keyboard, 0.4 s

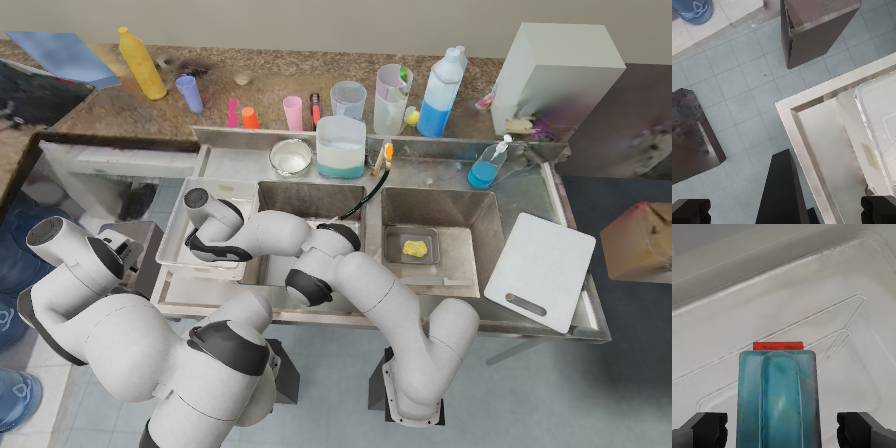R -444 1126 621, -16 97 16, 52 -5 85, 58. L -554 882 332, 0 100 0, 43 0 90, 78. Camera 1195, 0 87 50, 100 0 0

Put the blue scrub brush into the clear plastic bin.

R> d1 r81 s1 z2
